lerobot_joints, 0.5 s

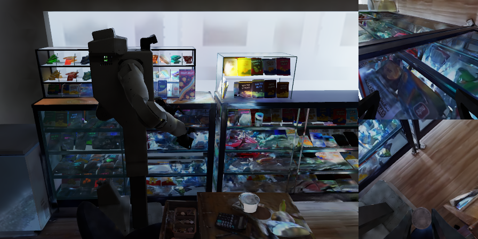R joints -41 -77 89 126 -68 -24 -13, 351 -200 -154, 35 44 -82, 67 -73 -10, 23. L joints -39 -3 6 -136 -89 -7 48, 352 248 -100, 75 1 -66, -66 1 -75, 89. Camera 62 -1807 640, 13 93 -34, 99 -14 0
{"right_j1.pos": -40.6, "right_j2.pos": -76.8, "right_j3.pos": 89.4, "right_j4.pos": 126.0, "right_j5.pos": -68.1, "right_j6.pos": -23.8, "right_j7.pos": -13.2, "right_grip.pos": 25, "left_j1.pos": -38.9, "left_j2.pos": -3.3, "left_j3.pos": 6.2, "left_j4.pos": -136.2, "left_j5.pos": -88.6, "left_j6.pos": -6.6, "left_j7.pos": 47.8, "left_grip.pos": 99}

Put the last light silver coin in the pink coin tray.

{"right_j1.pos": -35.4, "right_j2.pos": -80.9, "right_j3.pos": 92.0, "right_j4.pos": 121.9, "right_j5.pos": -70.4, "right_j6.pos": -13.2, "right_j7.pos": -17.0, "right_grip.pos": 20, "left_j1.pos": -39.1, "left_j2.pos": -3.2, "left_j3.pos": 6.5, "left_j4.pos": -136.2, "left_j5.pos": -88.3, "left_j6.pos": -6.7, "left_j7.pos": 47.8, "left_grip.pos": 99}
